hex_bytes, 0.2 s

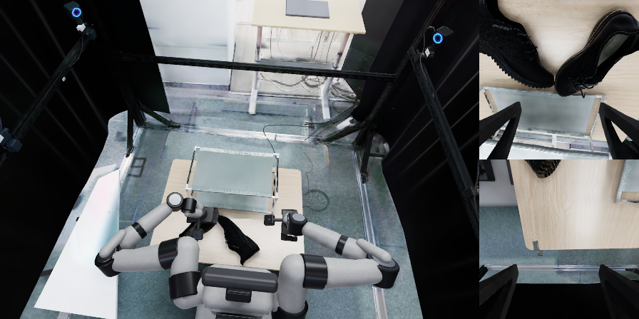R 232 1167 406, 1 100 2, 10 -2 99, 89. L -135 1189 456, 11 99 8, -99 10 9, 89. Camera 1418, 2 83 55, 100 -2 0

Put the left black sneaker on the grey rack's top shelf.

80080080080080080001D7B18568AC87078A84702A
